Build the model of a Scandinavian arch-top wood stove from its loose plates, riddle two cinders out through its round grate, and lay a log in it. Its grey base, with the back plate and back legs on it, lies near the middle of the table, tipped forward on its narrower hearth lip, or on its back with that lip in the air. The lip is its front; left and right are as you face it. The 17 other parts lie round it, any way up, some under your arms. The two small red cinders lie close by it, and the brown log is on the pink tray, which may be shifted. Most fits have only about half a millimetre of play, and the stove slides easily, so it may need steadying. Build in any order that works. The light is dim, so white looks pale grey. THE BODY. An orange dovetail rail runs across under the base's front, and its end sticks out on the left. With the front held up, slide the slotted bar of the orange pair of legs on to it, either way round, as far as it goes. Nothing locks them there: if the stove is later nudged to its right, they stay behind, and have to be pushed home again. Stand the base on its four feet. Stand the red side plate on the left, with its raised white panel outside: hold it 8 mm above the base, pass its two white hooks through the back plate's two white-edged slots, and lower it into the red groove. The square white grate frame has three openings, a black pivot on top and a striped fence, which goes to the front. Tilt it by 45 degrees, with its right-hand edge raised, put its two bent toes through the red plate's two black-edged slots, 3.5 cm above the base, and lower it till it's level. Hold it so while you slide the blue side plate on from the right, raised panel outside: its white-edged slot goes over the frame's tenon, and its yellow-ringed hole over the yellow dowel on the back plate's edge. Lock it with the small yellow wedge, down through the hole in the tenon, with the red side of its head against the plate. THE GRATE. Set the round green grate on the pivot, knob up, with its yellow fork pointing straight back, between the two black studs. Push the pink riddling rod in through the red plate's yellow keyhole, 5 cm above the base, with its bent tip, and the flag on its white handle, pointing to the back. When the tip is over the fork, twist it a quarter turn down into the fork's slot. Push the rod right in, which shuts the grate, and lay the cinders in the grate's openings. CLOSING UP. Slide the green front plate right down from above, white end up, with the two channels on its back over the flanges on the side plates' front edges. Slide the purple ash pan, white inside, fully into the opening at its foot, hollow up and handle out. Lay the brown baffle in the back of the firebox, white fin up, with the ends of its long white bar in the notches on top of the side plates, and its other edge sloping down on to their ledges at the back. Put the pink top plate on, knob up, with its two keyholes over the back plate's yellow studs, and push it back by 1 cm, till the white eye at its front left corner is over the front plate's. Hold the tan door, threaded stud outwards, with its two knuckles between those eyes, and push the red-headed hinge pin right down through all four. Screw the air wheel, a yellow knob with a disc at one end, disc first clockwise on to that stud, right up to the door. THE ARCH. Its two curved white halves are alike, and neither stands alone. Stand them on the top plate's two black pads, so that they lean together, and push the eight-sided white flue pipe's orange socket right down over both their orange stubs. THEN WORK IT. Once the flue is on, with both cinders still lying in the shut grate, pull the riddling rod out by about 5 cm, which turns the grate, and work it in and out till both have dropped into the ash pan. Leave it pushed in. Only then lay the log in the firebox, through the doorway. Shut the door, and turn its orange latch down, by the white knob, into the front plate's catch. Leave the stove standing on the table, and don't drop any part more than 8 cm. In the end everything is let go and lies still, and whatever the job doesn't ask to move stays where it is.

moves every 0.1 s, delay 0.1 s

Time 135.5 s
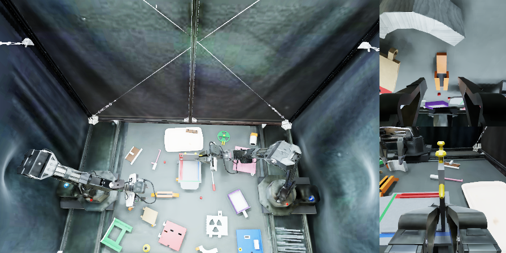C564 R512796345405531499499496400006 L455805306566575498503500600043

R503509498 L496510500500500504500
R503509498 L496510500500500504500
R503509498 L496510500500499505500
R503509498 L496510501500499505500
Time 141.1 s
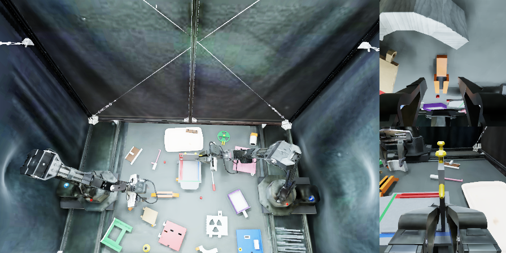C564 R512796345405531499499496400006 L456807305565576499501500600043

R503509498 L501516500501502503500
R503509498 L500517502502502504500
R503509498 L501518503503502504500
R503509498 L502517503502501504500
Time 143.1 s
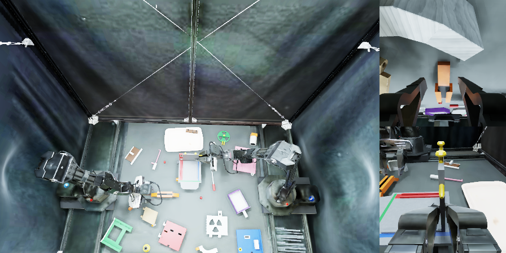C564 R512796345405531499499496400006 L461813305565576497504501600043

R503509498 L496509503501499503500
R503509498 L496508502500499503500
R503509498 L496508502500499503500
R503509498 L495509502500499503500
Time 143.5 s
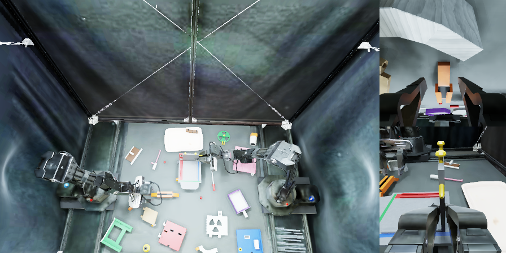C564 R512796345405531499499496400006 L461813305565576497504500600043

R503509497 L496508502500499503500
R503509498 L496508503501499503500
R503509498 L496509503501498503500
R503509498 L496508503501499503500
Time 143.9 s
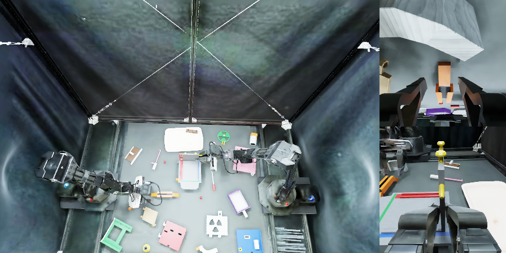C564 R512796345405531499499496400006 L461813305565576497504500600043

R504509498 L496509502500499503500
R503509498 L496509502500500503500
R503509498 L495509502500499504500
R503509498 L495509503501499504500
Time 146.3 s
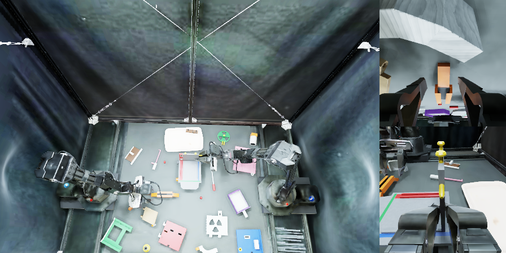C564 R512796345405531499499496400006 L461814305565576497503501600043

R503509498 L497508502
R503509498 L497508502
R503509497 L497508502
R503509498 L496508502
R503509498 L496508502
R503509498 L496508502501499503500
R503509498 L496508502501499503500
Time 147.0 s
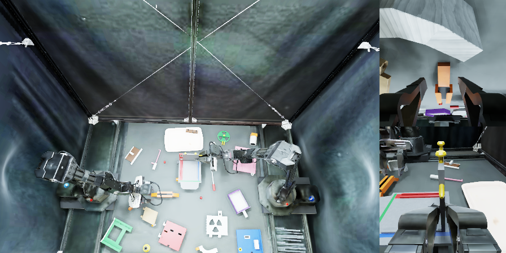C564 R512796345405531499499496400006 L461814305565576497503501600043

R503509498 L496508502
R503509497 L496508501
R503509498 L496508501
R503509498 L496508501
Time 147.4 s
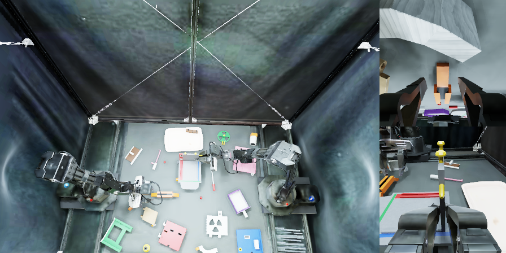C564 R512796345405531499499496400006 L461814305565576498503501600043

R504509498 L496508501
R503509498 L496508501
R503509498 L496508501
R503509498 L497507501
R503509498 L497507500
R503509498 L497506500
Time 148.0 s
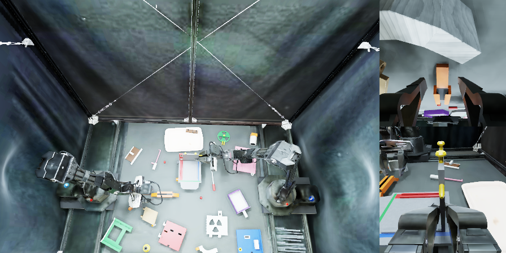C564 R512796345405531499499496400006 L461814305564577498503500600043

R503509498 L497506500
R503509498 L497505500
R503509498 L497506500
R503509498 L497505500
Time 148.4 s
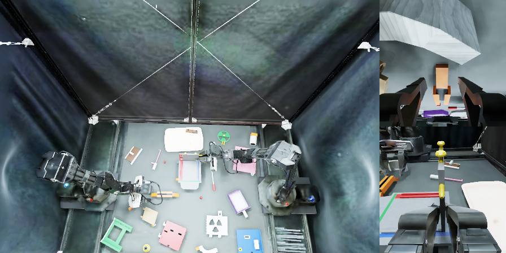C564 R512796345405531499499496400006 L461814305564577498503500600043

R503509498 L497506500
R503509498 L497505500
R503509498 L497505500
R503509498 L497506500
R503509498 L497506500
R503509498 L497506500
R503509498 L497506500
R503509498 L497506500
R503509498 L497506500
R503509498 L497506500
R503509498 L497506500
R503509498 L497506500
R503509498 L497506500
R503509498 L496504500501500502500
R503509498 L495502500502501502500
R503509498 L493499500503501502500
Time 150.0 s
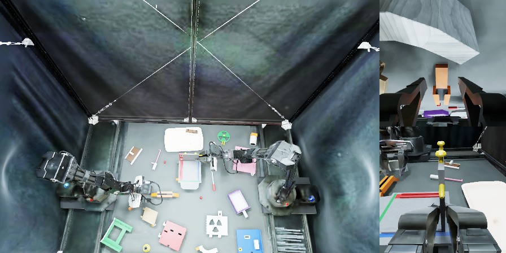C564 R512796345405531499499496400006 L461814306564577499503499600043

R503509498 L491498499503501503500
R503509498 L489497499502500503500
R503509498 L488496499500498503500
R503509498 L487496499498497503500
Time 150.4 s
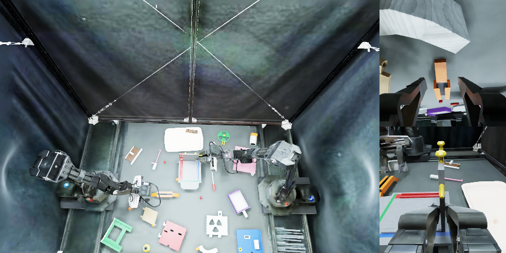C564 R512796345405531499499496400006 L460810306565576501506494600043

R503509498 L486496499496497503500
R503509498 L486497500493496503500
R503509498 L486496501491496502500
R503509498 L485494504486494498500
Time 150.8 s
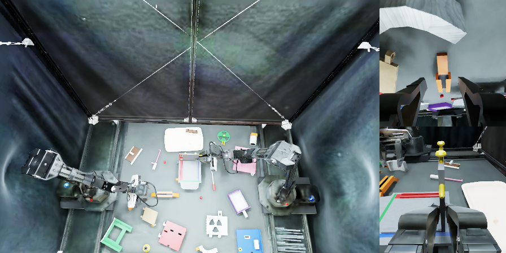C564 R512796345405531499499496400006 L457806305565576499506497600043

R503509497 L485490506481492494500
R503509498 L486487507480493495500
R503509498 L487492506486496499500
R503509498 L484491506487498501500
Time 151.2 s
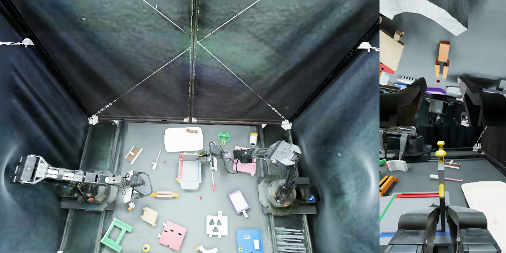C564 R512796345405531499499496400006 L455799307574567490498517598043

R503509498 L481487507489501508500
R503509498 L480483509489501514500
R503509498 L483483509494505521500
R503509498 L486484508498508524500
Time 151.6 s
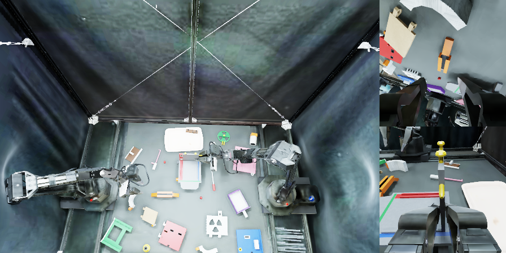C564 R512796345405531499499496400006 L449792309567572479495532595043

R503509498 L489487506501510526500
R503509498 L490489507503509527500
R503509498 L492490506505509526500
R503509498 L493490504507510525500
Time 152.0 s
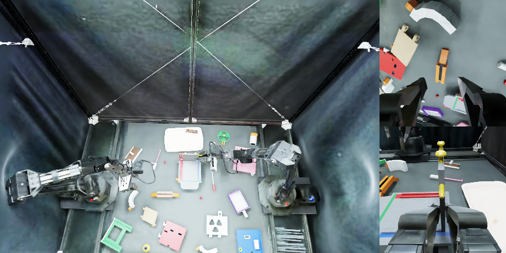C564 R512796345405531499499496400006 L444786312540588477496527596043

R503509498 L494491504509509524500
R503509498 L494491504511508523500
R504509498 L496493504511507519500
R503509498 L497495503510506516500
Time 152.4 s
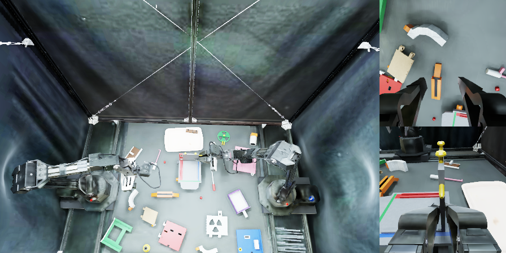C564 R512796345405531499499496400006 L442782313517597485499516599043

R503509498 L497496503509504513500
R503509498 L498497501508503511500
R503509498 L499498500506502509500
R503509498 L500500500504502507500
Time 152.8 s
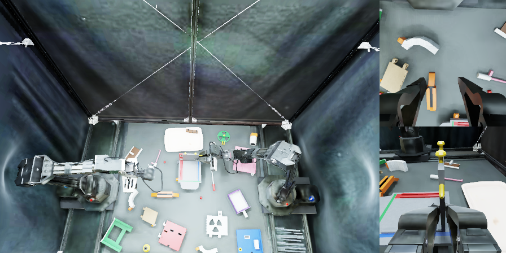C564 R512796345405531499499496400006 L440779315502600496502504600043

R503509498 L500501500502501505500
R503509498 L501502500500500503500
R504509498 L501503499
R503509498 L501503499
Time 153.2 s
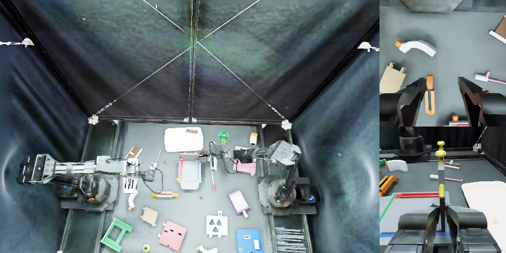C564 R512796345405531499499496400006 L440779315500600498503502600043

R503509498 L501503498
R503509498 L502503498
R503509498 L502503499
R503509498 L501503499
R504509498 L502502498
R503509498 L502502499
R503509498 L501503499
R503509498 L501503499
R503509498 L501503499
R503509498 L501503498
R503509498 L502505497497500500500
R503509498 L503506497494499497500
R503509498 L503509496491497493500
R503509498 L502513496488496491500
R503509498 L503515495486495487500
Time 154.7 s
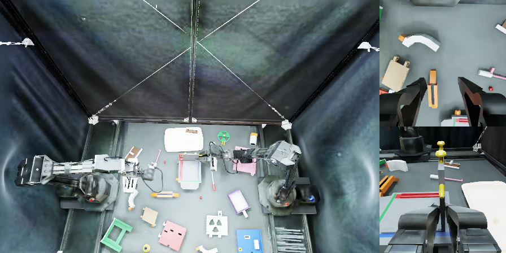C564 R512796345405531499499496400006 L442780314510599490502509600043

R503509498 L504517494485493485500
R503509498 L506517494487492482500
R503509498 L506518493488491481500
R503509498 L507518493489491480500
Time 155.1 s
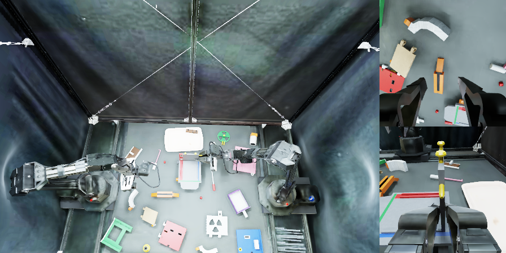C564 R512796345405531499499496400006 L444784312531593480500522598043

R503509498 L507520493490490480500
R503509498 L508521492493490479500
R503509498 L508523492495490479500
R503509498 L509527491499492481500
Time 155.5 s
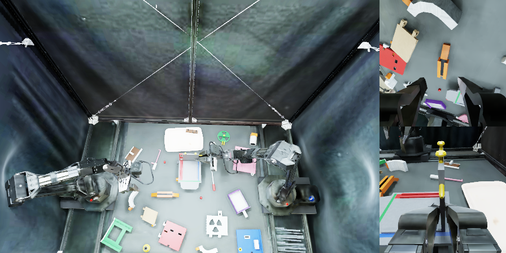C564 R512796345405531499499496400006 L448789310561576478499529596043

R503509498 L510532491502493483500
R503509498 L510536488507498492500
R503509498 L508539487511500501500
R503509498 L504536489512502508500
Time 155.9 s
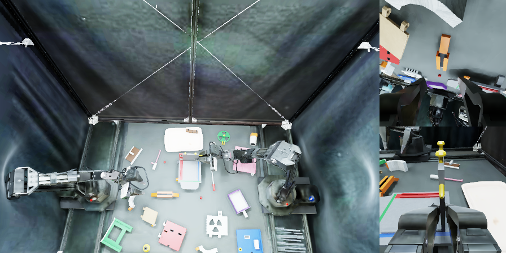C564 R512796345405531499499496400006 L453796308574565486501520598043

R504509498 L500532493512501511500
R503509498 L498526497510500511500
R504509498 L501519498510501509500
R503509498 L501513497507502507500
